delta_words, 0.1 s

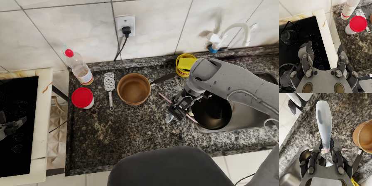R 160 760 201, -36 84 -41, -73 2 68, 24. L -526 697 163, 10 65 76, 99 0 -14, 78. Camera 908, 0 93 37, 100 0 0

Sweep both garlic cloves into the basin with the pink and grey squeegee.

R right 42 up 2 away 65 tipnear 2 cw 16 tipleft 2 close 24 L right 0 tipaway 0 open 1
